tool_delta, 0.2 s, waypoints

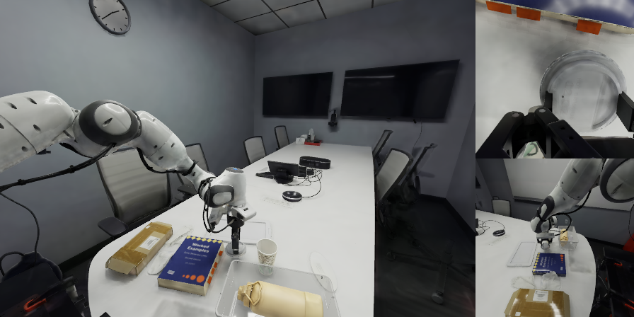R -10 576 686, 0 100 0, 4 0 100, 66. Camera 649, 0 26 96, 100 1 0

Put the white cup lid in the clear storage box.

R497498435497500489461
